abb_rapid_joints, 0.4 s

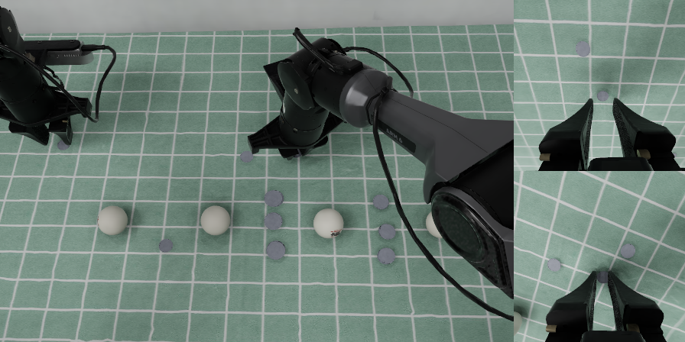R joints 35 130 -98 -3 53 14, 406 -40 14, 14 6 -99, 35 -94 -1, 18. L joints 3 123 -90 -3 60 5, 424 313 33, 1 1 -100, 0 -100 -1, 28. Camera 10 -13 689, 47 4 -88, 0 -100 -4
T_ROB_R: MoveAbsJ [34.7,129.6,-97.9,-2.6,53.2,14.3], vmax, fine, tool0;
T_ROB_R: g_MoveTo 17.9;
T_ROB_L: MoveAbsJ [3.3,123.1,-90.2,-3.5,60.2,5.0], vmax, fine, tool0;
T_ROB_L: g_MoveTo 28.5;

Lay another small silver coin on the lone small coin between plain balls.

T_ROB_R: MoveAbsJ [42.3,125.5,-101.6,-3.2,61.3,17.0], vmax, fine, tool0;
T_ROB_R: g_MoveTo 11.1;
T_ROB_L: g_MoveTo 27.6;
